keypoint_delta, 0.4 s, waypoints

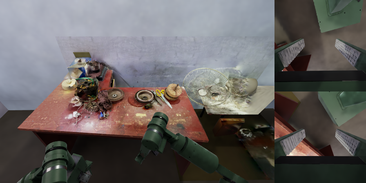R 42 710 325, -12 99 8, -64 -1 -77, 85. L -247 731 196, 0 100 0, -26 0 -97, 85. Base. Head 0 39. Camera 831, 0 63 77, 100 0 0

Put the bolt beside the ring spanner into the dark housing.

R500500500500500500500500500 L500500500500500499500500499 B520500498
